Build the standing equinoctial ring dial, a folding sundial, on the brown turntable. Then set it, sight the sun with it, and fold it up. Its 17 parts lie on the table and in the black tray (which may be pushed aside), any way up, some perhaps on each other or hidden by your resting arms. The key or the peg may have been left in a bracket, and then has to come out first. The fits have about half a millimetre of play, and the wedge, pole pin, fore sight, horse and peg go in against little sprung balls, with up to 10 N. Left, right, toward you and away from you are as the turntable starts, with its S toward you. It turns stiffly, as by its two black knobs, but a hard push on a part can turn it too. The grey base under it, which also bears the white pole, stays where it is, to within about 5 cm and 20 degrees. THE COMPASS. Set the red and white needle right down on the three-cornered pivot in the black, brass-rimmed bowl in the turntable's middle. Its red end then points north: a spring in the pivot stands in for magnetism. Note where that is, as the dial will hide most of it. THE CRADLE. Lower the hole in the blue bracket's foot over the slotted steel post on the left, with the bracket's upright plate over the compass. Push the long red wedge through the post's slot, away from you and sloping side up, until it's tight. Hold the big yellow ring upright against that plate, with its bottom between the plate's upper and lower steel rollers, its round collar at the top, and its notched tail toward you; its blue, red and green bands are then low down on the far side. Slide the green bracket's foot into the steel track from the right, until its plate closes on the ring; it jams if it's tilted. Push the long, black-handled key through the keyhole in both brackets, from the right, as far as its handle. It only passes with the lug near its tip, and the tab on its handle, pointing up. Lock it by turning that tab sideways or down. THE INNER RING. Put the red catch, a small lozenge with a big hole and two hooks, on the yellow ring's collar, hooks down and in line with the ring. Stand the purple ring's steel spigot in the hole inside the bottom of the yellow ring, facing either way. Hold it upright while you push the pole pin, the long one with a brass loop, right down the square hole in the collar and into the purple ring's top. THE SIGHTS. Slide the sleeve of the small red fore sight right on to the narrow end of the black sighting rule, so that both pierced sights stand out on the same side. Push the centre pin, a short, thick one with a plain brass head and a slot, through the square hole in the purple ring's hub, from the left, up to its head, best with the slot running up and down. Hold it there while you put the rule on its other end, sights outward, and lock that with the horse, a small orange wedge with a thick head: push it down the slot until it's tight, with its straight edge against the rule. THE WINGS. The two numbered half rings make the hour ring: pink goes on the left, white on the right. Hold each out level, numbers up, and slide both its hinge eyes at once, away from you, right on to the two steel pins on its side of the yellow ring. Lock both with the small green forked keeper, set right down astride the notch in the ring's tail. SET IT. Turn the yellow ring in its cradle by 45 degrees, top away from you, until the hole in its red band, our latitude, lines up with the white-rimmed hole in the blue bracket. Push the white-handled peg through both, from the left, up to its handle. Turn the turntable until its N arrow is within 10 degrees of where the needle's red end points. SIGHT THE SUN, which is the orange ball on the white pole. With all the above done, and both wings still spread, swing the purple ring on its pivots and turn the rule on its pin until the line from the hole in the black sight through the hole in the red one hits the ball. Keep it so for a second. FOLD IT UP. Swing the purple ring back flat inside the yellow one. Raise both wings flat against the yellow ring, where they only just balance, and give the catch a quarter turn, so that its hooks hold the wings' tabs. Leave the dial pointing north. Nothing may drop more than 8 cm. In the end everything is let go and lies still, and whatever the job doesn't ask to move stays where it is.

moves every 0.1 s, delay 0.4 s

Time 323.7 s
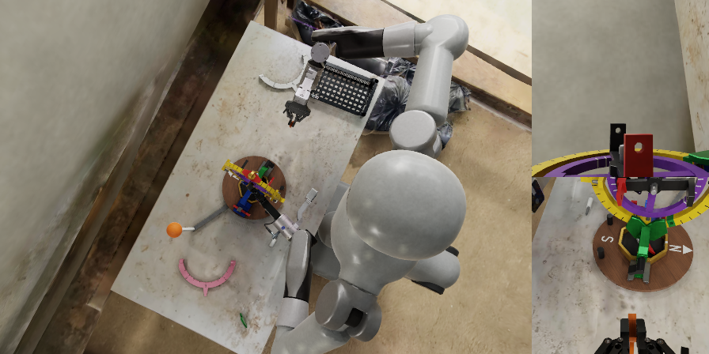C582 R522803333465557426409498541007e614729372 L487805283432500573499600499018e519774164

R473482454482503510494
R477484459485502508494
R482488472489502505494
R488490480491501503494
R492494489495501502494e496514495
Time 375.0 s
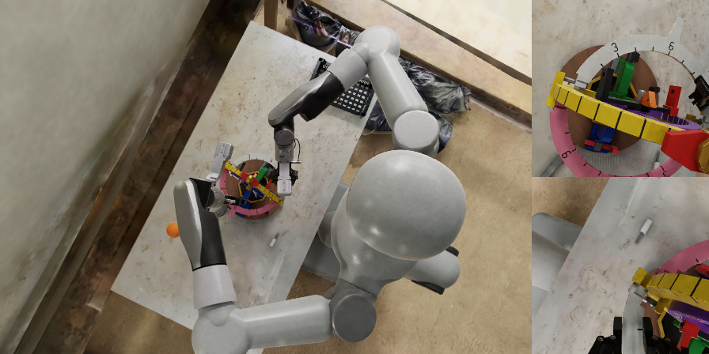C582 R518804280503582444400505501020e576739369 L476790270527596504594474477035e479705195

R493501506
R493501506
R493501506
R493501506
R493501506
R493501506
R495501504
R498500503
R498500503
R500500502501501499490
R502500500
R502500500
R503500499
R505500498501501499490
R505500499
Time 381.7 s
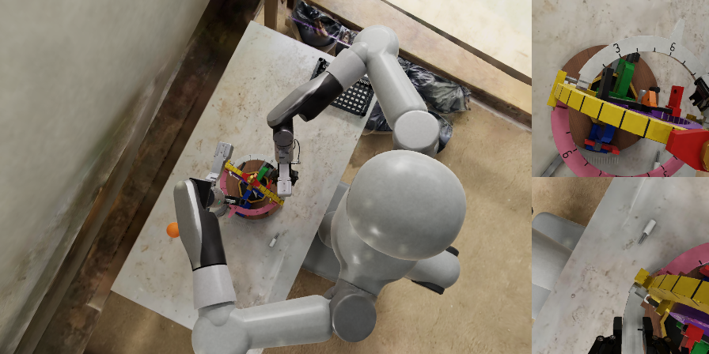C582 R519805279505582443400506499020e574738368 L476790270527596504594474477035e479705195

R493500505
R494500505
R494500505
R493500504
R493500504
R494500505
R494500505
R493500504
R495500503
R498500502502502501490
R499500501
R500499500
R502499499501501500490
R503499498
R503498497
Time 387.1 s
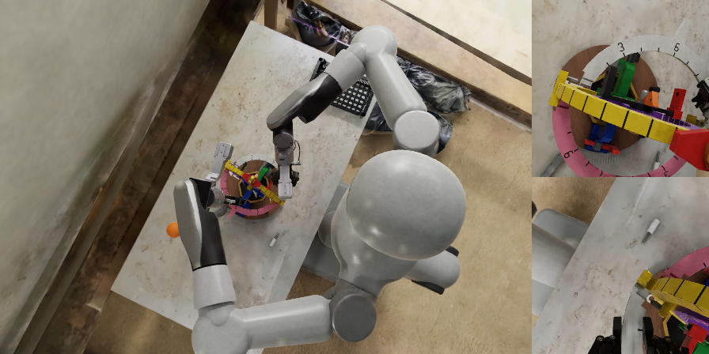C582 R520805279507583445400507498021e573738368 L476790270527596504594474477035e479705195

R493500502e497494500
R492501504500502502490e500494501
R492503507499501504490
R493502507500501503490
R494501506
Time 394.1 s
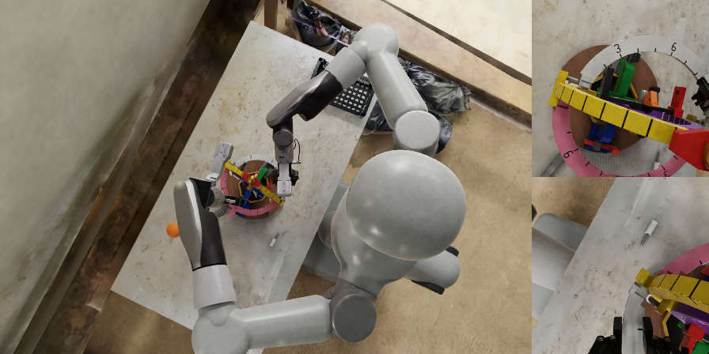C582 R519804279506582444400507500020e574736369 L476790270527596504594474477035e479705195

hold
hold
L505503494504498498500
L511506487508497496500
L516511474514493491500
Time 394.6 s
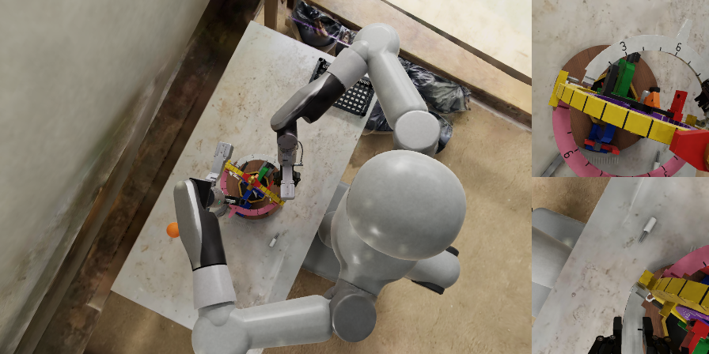C582 R520805279503584446400504500020e574736369 L476790270527596504594474477035e479706193

L518513467518490487500e518524428
L514514463521487484500e527525427
L511515465522487484500
L509517470523486485500
L509517476523486486500
L508519481522487488500
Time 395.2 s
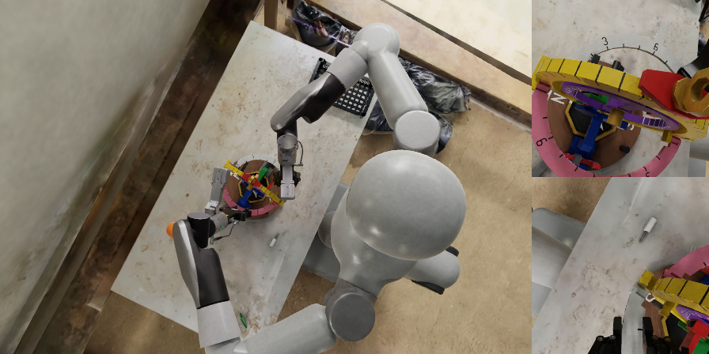C582 R520805279503584446400504500020e574736369 L483794261539587529592466480035e484714172

L507521485521488489500
L510524491520490490500
L512526495518492491500
L516527501515494493500e500528507
L518527505513495494500e499531510
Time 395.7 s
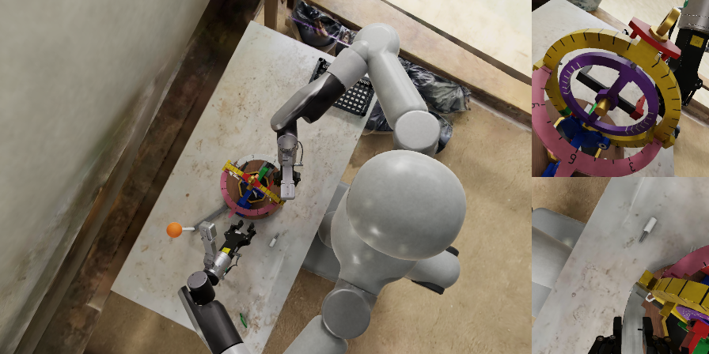C582 R520805279503584446400504500020e574736369 L487800250545554572586454481035e498725150

L522527511512496494500
L525529514511497495500
L523523513508498496500
L520519510504499497500
L511511506502499498500
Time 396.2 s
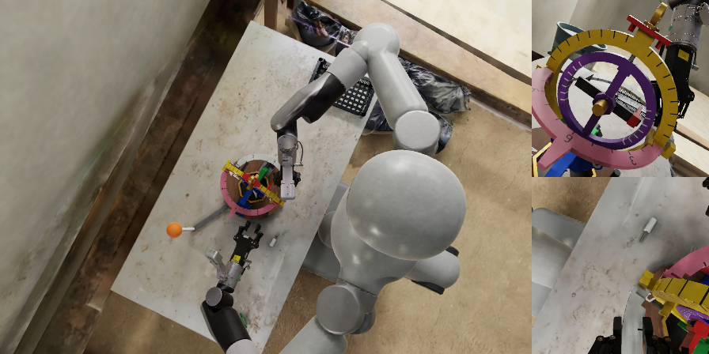C582 R520805279503584446400504500020e574736369 L493811251539522590583450476035e499736151

L507507504501499498500
L503504501
L501502500
hold
hold
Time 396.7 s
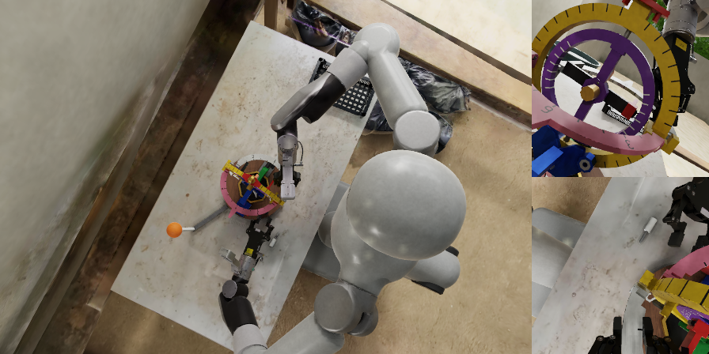C582 R520805279503584446400504500020e574736369 L501820257537510593582449473035e498747158

hold
R499499500500498502490
R499499501501497504490
hold
hold
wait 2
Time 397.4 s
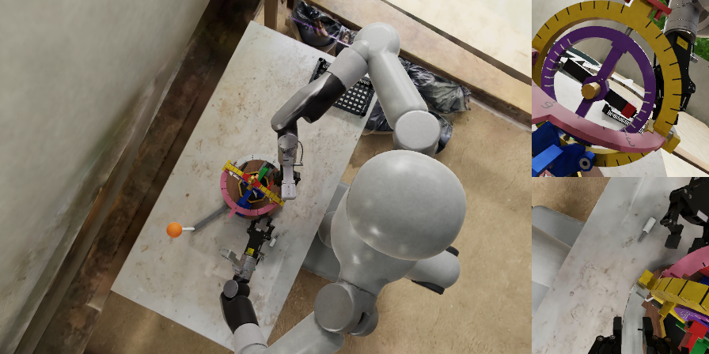C582 R520805279502585447400502498020e574736369 L502820257536510593582448474035e498748158

R500500499
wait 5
R499500499
R498500500500499500490
R498500500
R499500501
R499500501
R498500501
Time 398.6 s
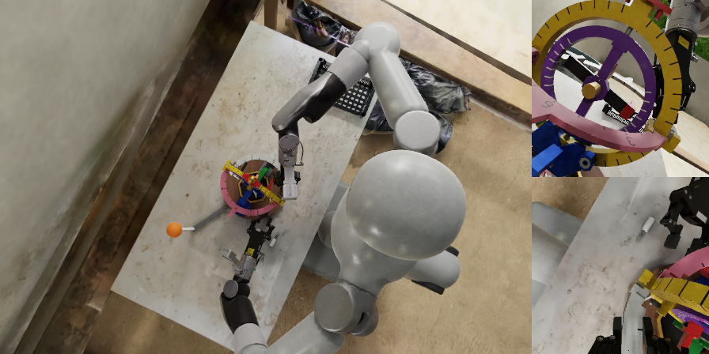C582 R520804279501585447400500497020e574736369 L502821257536510593582448474035e498748158

R498500501
R498500501
R497501501
R497502502
R498501503
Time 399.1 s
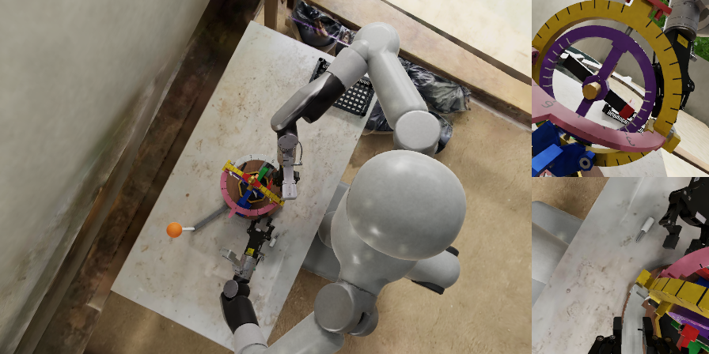C582 R519804279502585447400500496020e574736369 L502821257536510593582448474035e498748158

R498501503
R497500504
R497500504
R496500503
R495499503
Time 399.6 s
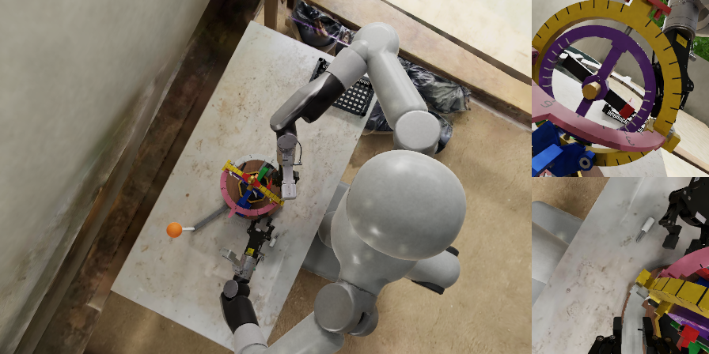C582 R519804279502585447400500496020e574736369 L502821257536510593582448474035e498748158

R495500503
R494500503
R493502504
R492503506499501503490
R493503506499501503490
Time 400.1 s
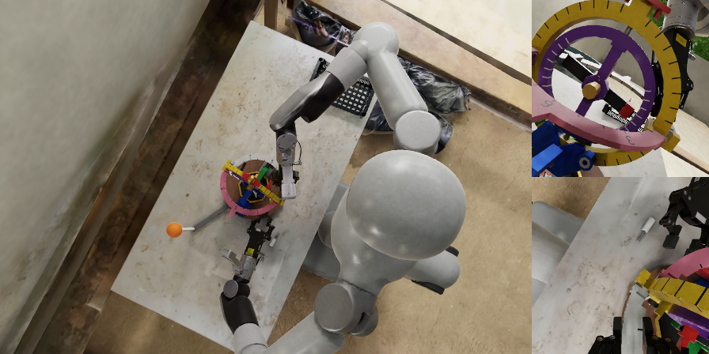C582 R519804279503585447400501495020e574735369 L502821257536510593582448474035e498748158

R493502506
R494501505
R494501505
R494501505
R494501505
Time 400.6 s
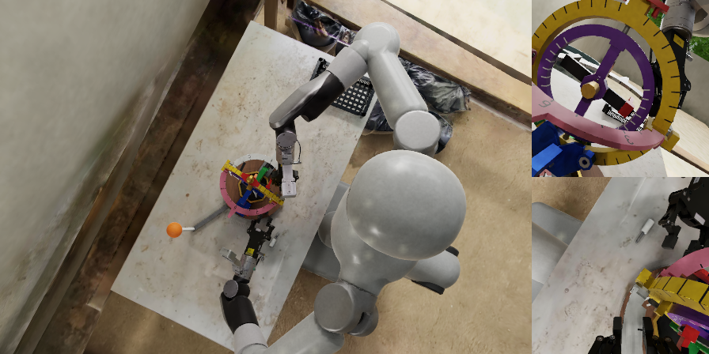C582 R518804279503584445400499494020e574736369 L502821257536510593582448474035e498748158

R494501505
R495501504
R496501503
R497500502
R497500502
R498500501
R498500501
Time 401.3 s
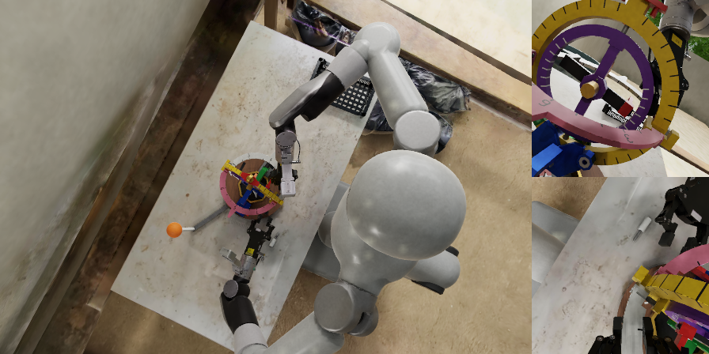C582 R518805280501584445400499495020e574736369 L502821257536510593582448474035e498748158

R498500501
R498500501
R498500501
R498500501
R498500501
R498500501
R499501501
R500502501500499501490
hold
R499501501
hold
R499502501
R499502502
R499501503
R498501503
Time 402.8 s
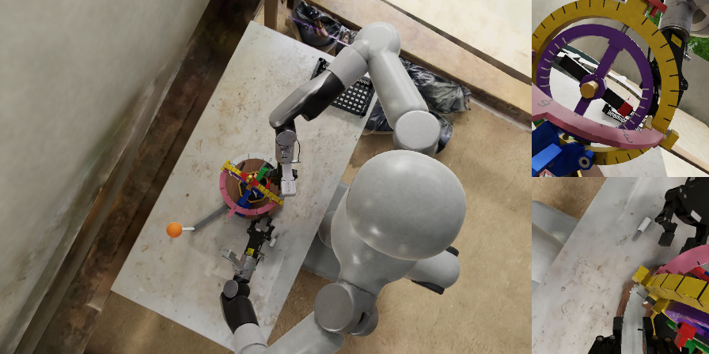C582 R517805280501584445400498495020e575736369 L502821257536510593582448474035e498748158

R498501503
R498500502
R498500502
R497500502
R497501502
R497501502
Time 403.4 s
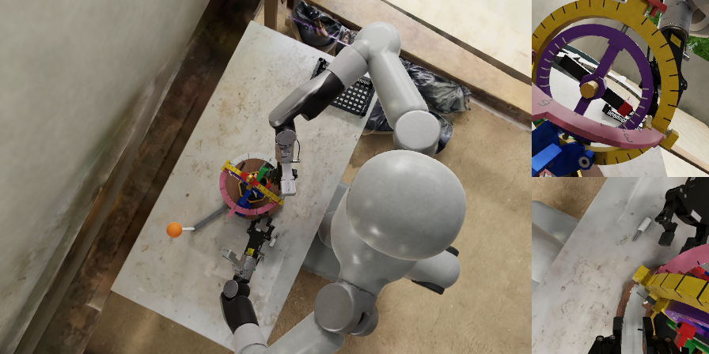C582 R517805281502583445400498494020e575736369 L502821257536510593582448474035e498748158

R497501502
R497501502
R497501502
R497501502
R497501502
R497501502
R497501502
R497501502
R497501502
R497501502
R497501502
R497501502
R497501502
R497501502
R499501501
R501501499
R502501498
R503501498
R503501499
R503501499
R502501499
R502501499
R502501499
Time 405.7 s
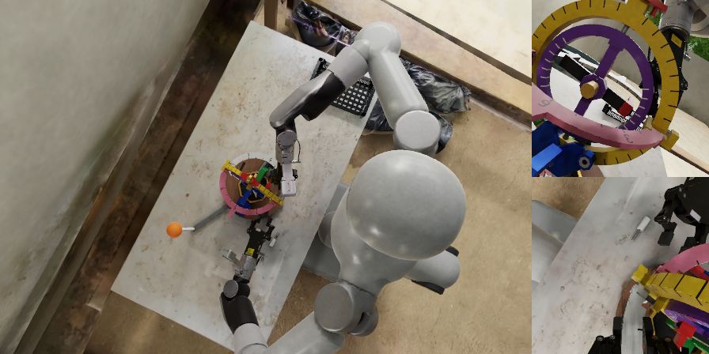C582 R517805281501584445400497495020e575736369 L502821257536510593582448474035e498748158

R503501499
R503501499
R502501499
R502501499
R502501499
R502501499
R502501499
R502500499
R502499499501500499490
R501498500501500498490
R500498500
R499498500501500499490
R499498501
R498498501
R498499501
R498499501
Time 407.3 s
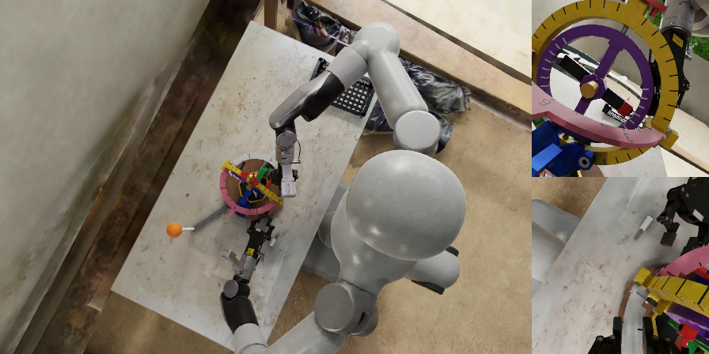C582 R518805280502584446400499495020e574736369 L502821257536510593582448474035e498748158

R498499501
R497499502
R497499502
R497499502
R497499502
R497498502
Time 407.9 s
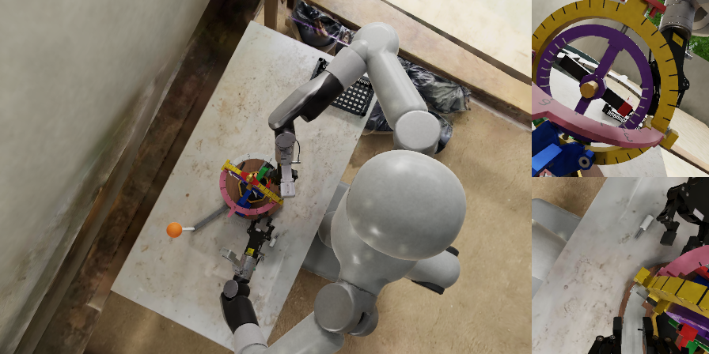C582 R518805280503585447400500495020e573735369 L502821257536510593582448474035e498748158

R497498502
R497498502
R496499502
R496499501
R496499501
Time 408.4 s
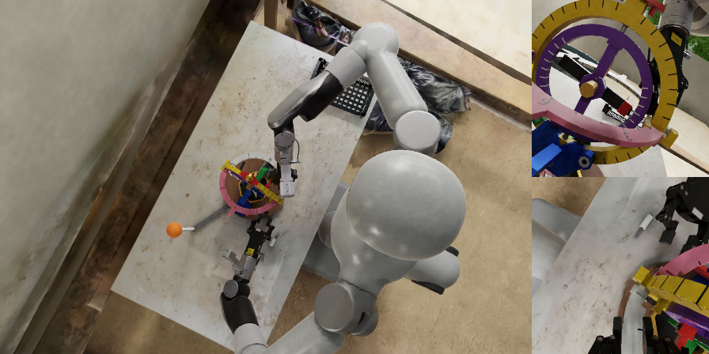C582 R517805281503585447400500495020e573735369 L502821257536510593582448474035e498748158

R496499501
R496499502
R496499502
R496499502
R496499502
R496499502
R496499502
R496499502
R496499502
R496499502
R496499502
R496499502
R497500502
R497501502
R498500503
R498500504
R497499503
R497498502
R497498501
R497498501
R496498500
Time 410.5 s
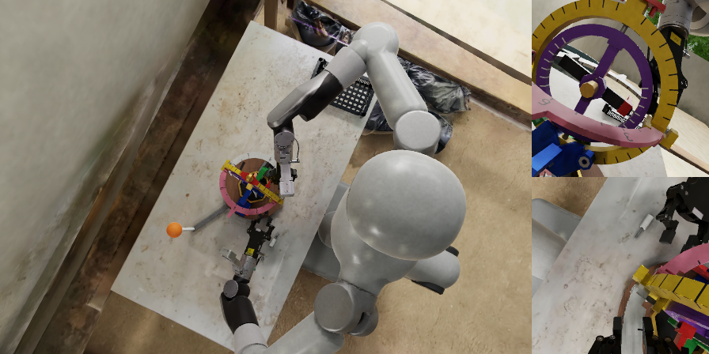C582 R517805281503585447400500494020e573735369 L502821257536510593582448474035e498748158

R496499500
R496500500
R496500500
R496501501
R496502502
R497502502
R497502503
R497501504
R497501504
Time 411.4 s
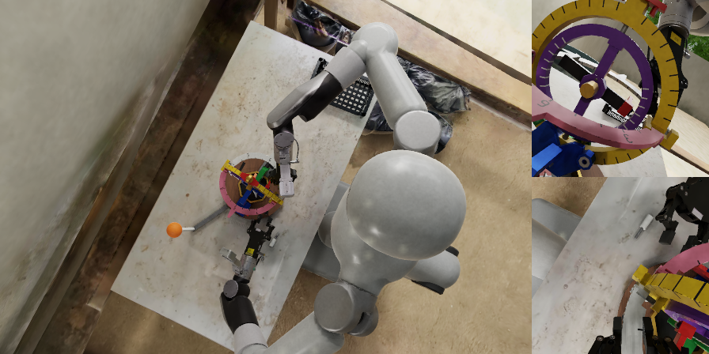C582 R517805281503585447400500494020e573735369 L502821257536510593582448474035e498748158

R497500504
R497499504
R497498503
R497498503
R496498502
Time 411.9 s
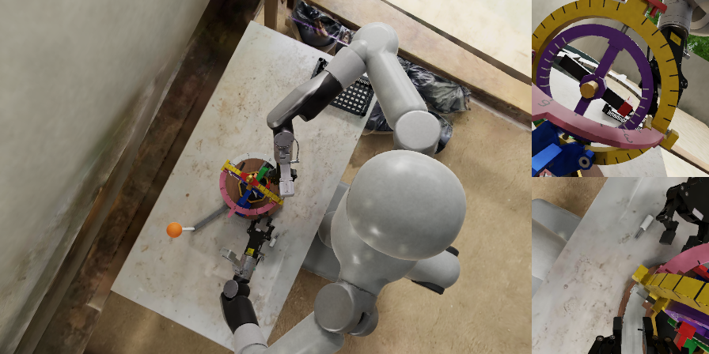C582 R517805281503584447400500494020e573735369 L502821257536510593582448474035e498748158

R496498501
R496499501
R496500502
R496500502
R496500502
R496500502
R496500502
R496500502
R496500502
R496500502
R496500502
R496500502
R496500502
R496500502
R496500502
R496500502
R495500503
R494500503
R493500504
R493500504
R492500505
R491500506
R490500506
R489500506501502501490
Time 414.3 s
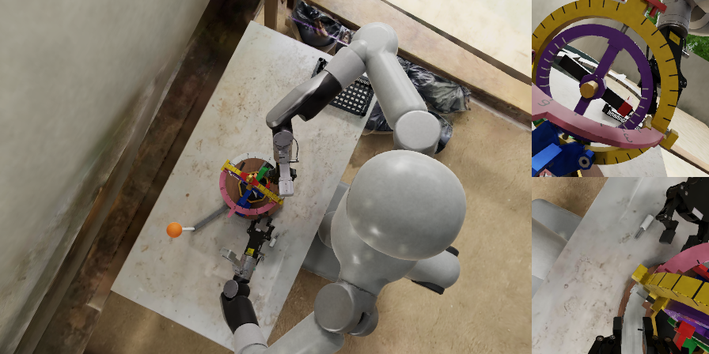C582 R517805281504584446400501494020e573735369 L502821257536510593582448474035e498748158

R489500506501503502490
R490500506501503502490
R490500506501502502490
R490500506501502502490
R490500506501502502490
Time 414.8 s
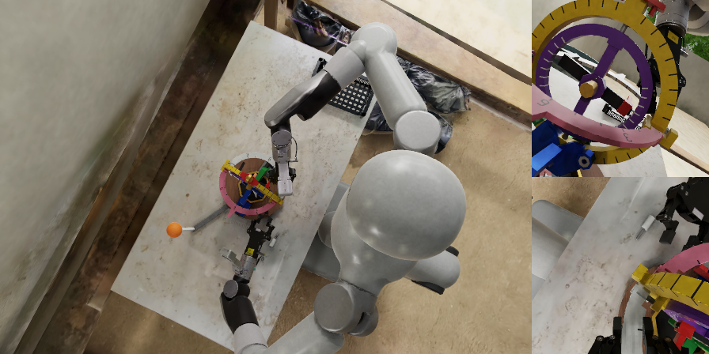C582 R517804281505584446400502493020e572735368 L502821257536510593582448474035e498748158

R490500506502502503490
R490500506502502503490
R490500506501502502490
R490500506501502502490
R490500506501502502490
R495500503
R495500502
R495500502
R495500502
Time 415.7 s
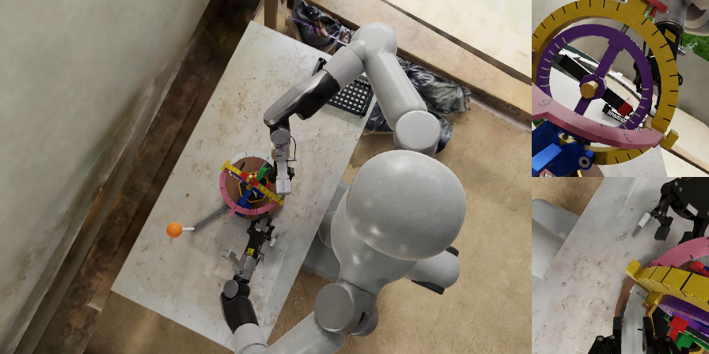C582 R515805282504584446400501494021e572735368 L502821257536510593582448474035e498748158

R495499502
R495499502
R495500502
R495500502
R495500502
R495499502
R497499501501501502514 L499502491498498502481
R499500500501501502508 L498503482496497503481
R499493505500501501505 L497505463493495504488
R500486509 L495505451491493505500
R498482511 L493506441490491506500
R499483511 L493506439490490507500
R499487509 L494508437488489506500
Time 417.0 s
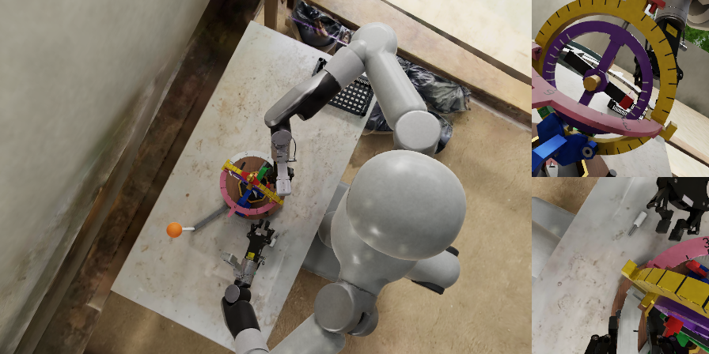C582 R515804282502585447400500495028e573735369 L501822252533515593584450478018e500745154

R499491506 L495508437487489506500e528470475
R500495503 L494508436486490506500
R500497501 L493508436485490505500
R501498501e499491501 L493508437484490505500
R501498501e499490501 L494509438483490505500
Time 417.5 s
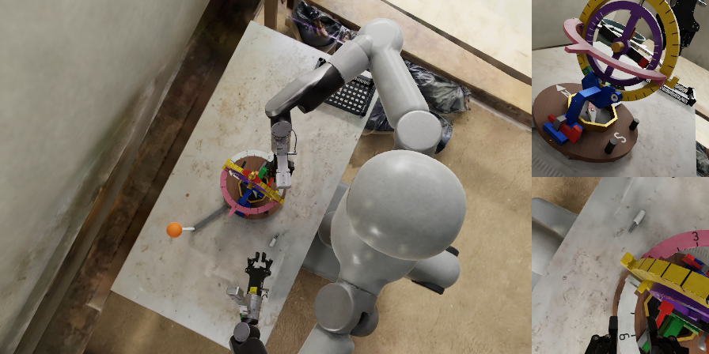C582 R514798286502585447400500496028e575732370 L497825222514535592591459502017e511730140

R500498502 L494510438482491504500
L494511437482492504500
L493511438482493504500
L493512437481493503500e501484501
L492511443483494502500e498488503
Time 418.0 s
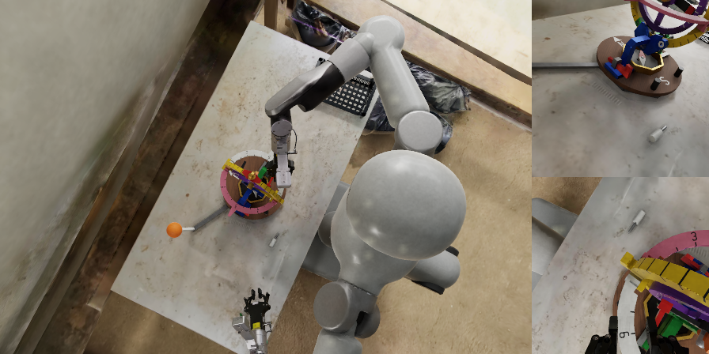C582 R514797287502585447400500496028e575730370 L493830190494561579592473528017e521716133

L497511449485496501500
L496507462489497502500
L497504473492498502500
Re498493500 L499503483495498501500
Re498492500 L500502489496498501500
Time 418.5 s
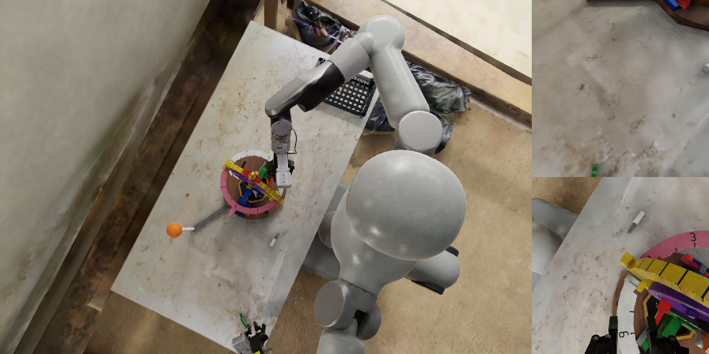C582 R514797287502585447400499496028e575729370 L489836159481582555589490545017e524708132

L500501494
L501500498
hold
hold
L496502504500503499510
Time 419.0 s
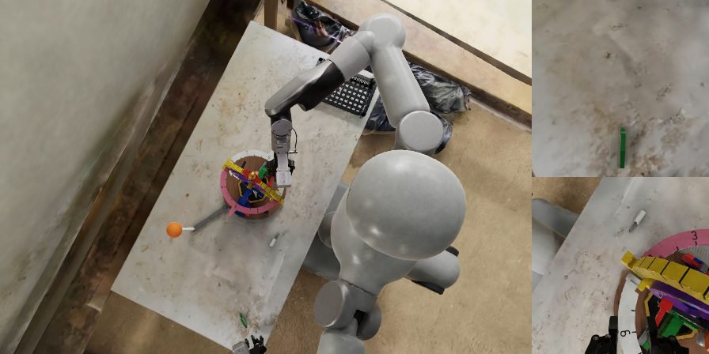C582 R515797287502585447400500496028e575727371 L487838149477587544587498549017e525707133

L490503509500505498510
L486510518500504501507
L487516523500502503500
L493517520
L495515515
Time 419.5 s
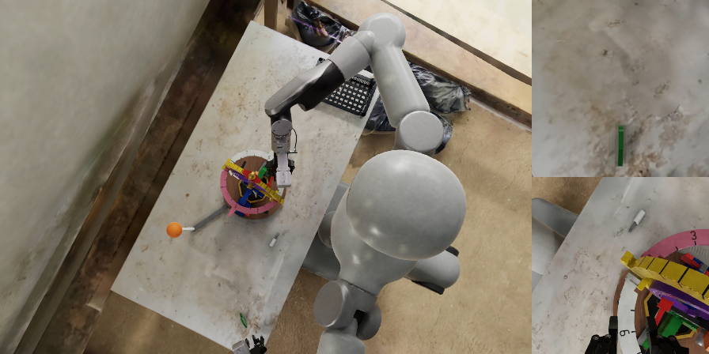C582 R515797287502585447400500496028e575727371 L487839150479587544588497547022e524708133

L495513508
L496512507
L496509505
L497506504
L498503501500499500473
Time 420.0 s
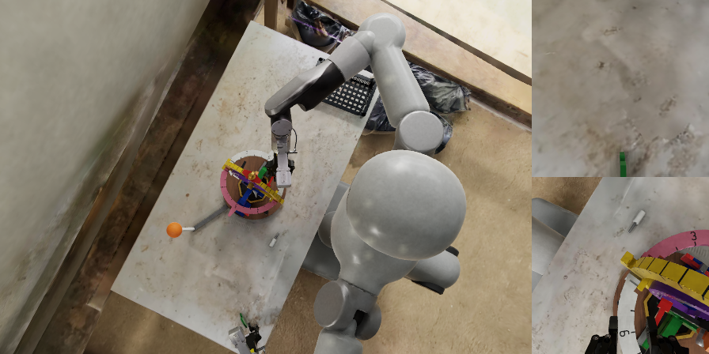C582 R515797287502585447400500496028e575727370 L483846158479587545589498545026e521714133

L498501500500499501473
L499500500500500501484
L500500500500500500495
L500501500500500500495
L501500500500500500495
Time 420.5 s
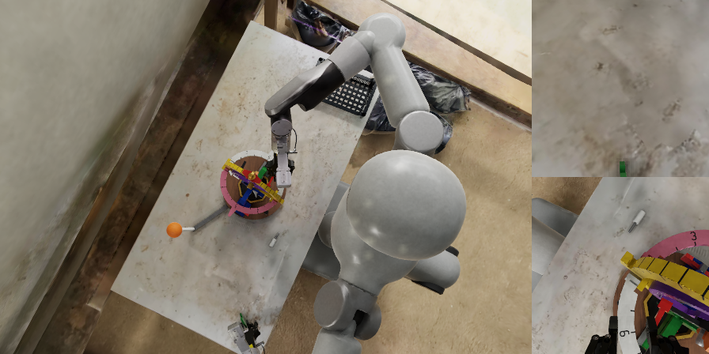C582 R515797287502585447400500496028e575727370 L482850160479587545589499545010e520717134

L501500500
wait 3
L500492500
L500483500
L498475500
L497471501
L498472502500504507495
L498474504500507513495
L506476508499508517495
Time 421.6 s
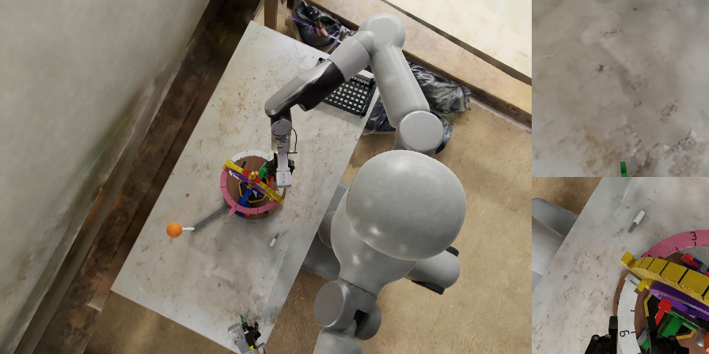C582 R515797287502585447400500496028e575727370 L483846159479587545589499545005e522714133

L510477511498508519495
L514478515498508518495
L513479516498508518495
L514480517497508517495e499490503
L515480518496508517495e496492504
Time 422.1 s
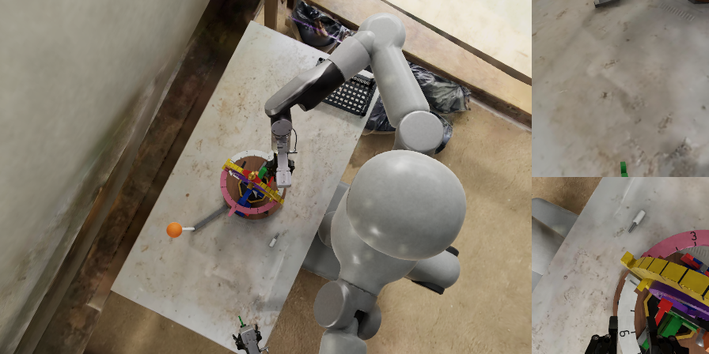C582 R515797287502585447400500496028e575727370 L483832162465581546592519535005e527703133

L517480521496509519495
L518480522496510520495
L519481525495512521495
L519480527494513523495
L519481529495514523495
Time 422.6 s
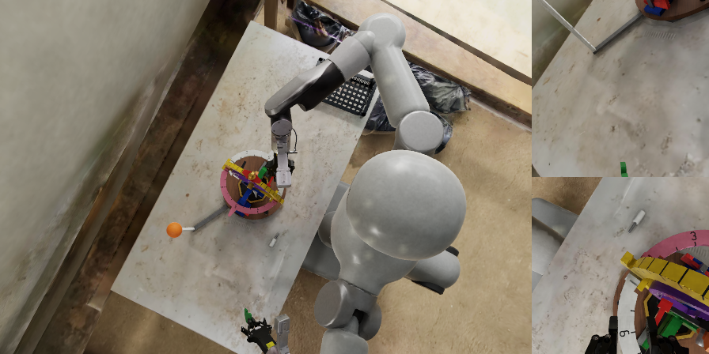C582 R515797287502585447400500496028e575727370 L489820171446568549583553518005e528698134

L519482529495515522495
L517483529494516522495
L516484529494516522495
L514486529495517522495
L514487530495517521495
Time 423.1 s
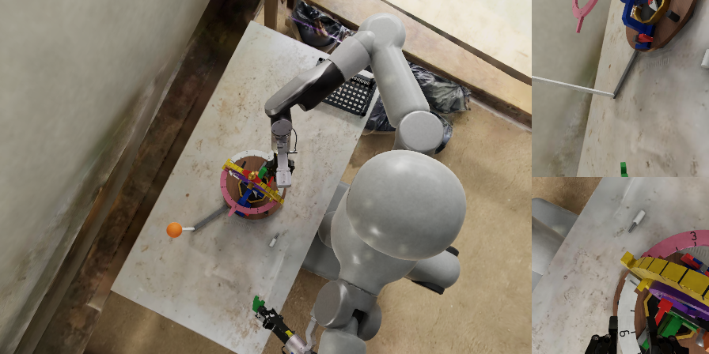C582 R515797287502585447400500496028e575727370 L498809184433547558553584493005e526702133

L511488528495518521495
L510488528495519521495
L507490528495519522495
L506491529496519522495
L504492529497519522495
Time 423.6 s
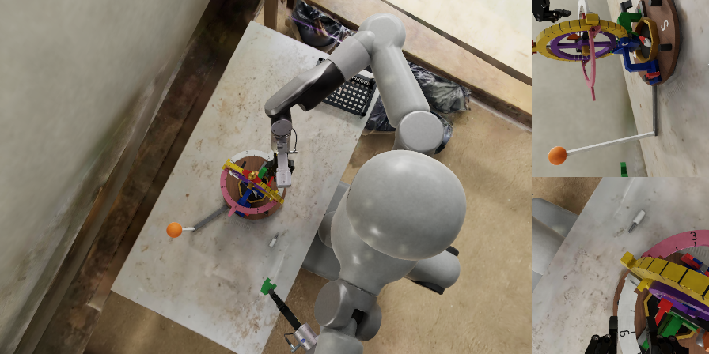C582 R515797287502585447400500496028e575727370 L506800199439527575509596473005e523710133

L503493529498520522495
L501494530498520522495
L499494530499520522495
L497495531500520522495
L496497532501520521495
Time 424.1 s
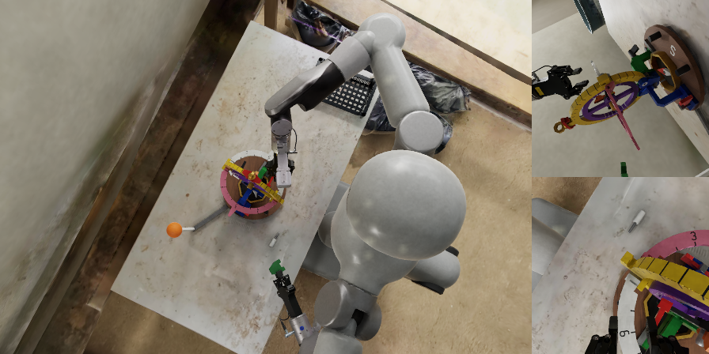C582 R515797287502585447400500496028e575727370 L512795215463513592461588472005e522713133

L495497534502520521495
L494498536503521522495
L492499537505521522495
L491500539506520521495
L492499540506520520495
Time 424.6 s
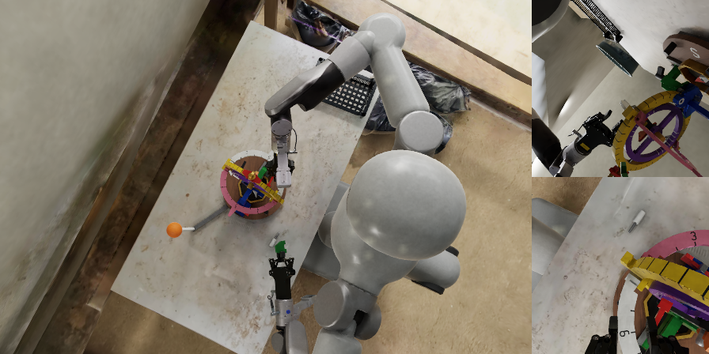C582 R515797287502585447400500496028e575727370 L514793231498507600424565494005e519718134

L492498541507519520495
L492497536507515517495e485531519
L494497530506512514495e490526516
L497498523504508511495
L498497520503507510495
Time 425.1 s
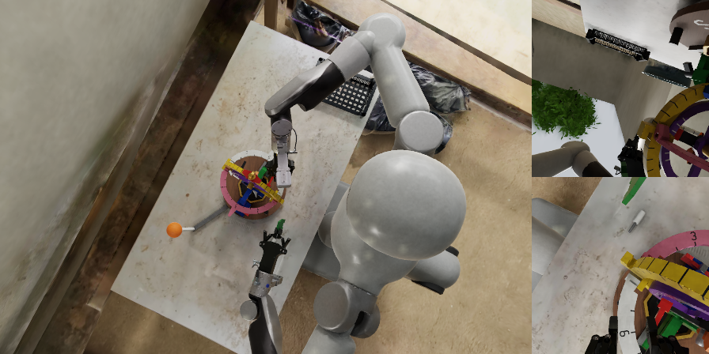C582 R515797287502585447400500496028e575727370 L513794249534505594410532531005e511732140

L498495519502507511495
L499493519502507511495
L499493515502504508495
L499494511502503505495
L499497505501501503495
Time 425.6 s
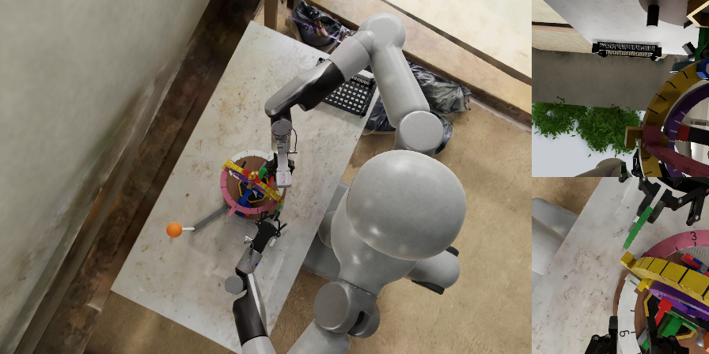C582 R515797287502585447400500496028e575727370 L512794262551508586414509550005e505742148

L498498503
L498499501
L498499501
L498499501
L498499501
